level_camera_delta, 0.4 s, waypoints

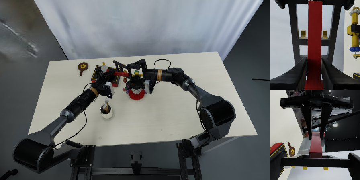R -27 610 469, -96 18 19, -14 -96 23, 88. L -121 626 483, 58 11 80, 14 96 -23, 18. Camera 934, -1 85 53, 100 1 0

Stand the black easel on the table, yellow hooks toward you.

R513503523502510498487 L502499500500500500485
